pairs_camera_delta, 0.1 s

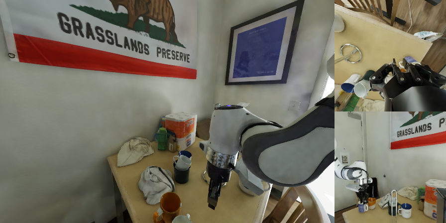R 165 322 380, -4 98 22, -53 16 -83, 31. Camera 544, 1 -98 -21

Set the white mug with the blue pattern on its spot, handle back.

position x=-26 y=+7 z=-13 rotation rx=+0.0 ry=-2.1 rz=-2.1 grip=-1
